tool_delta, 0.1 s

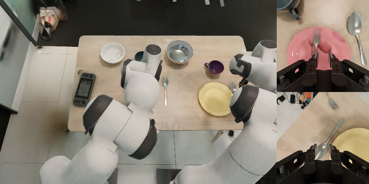R 648 984 457, 16 97 -17, -75 1 -66, 32. L 75 1009 483, -2 100 -1, 92 1 -39, 25. Camera 1094, 2 92 38, 100 -2 0

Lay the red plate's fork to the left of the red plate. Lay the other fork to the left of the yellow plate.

R585517525502489474495 L478467502499502516501
